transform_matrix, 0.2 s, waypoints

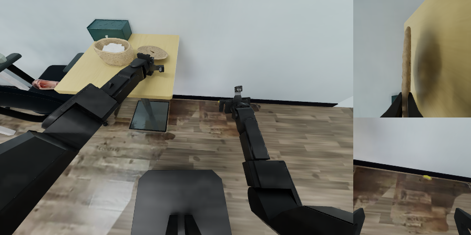R 617 -279 -70, 86 -10 -50, -1 -99 17, 99. L 814 159 55, 94 -28 -21, -20 7 -98, 5. Base. Camera 219 25 428, 50 0 -86, 0 -100 0
right matrix: 0.514 -0.014 0.858 0.617 0.135 -0.986 -0.097 -0.279 0.847 0.166 -0.505 -0.070; gripper: 0.099
left matrix: -0.290 -0.196 0.937 0.814 -0.957 0.066 -0.282 0.159 -0.006 -0.978 -0.207 0.055; gripper: 0.005
base: 0.000 0.000 0.000

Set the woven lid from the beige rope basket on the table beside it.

left matrix: -0.294 -0.198 0.935 0.813 -0.956 0.066 -0.286 0.155 -0.005 -0.978 -0.209 0.051; gripper: 0.001
base: 0.000 0.000 -0.001
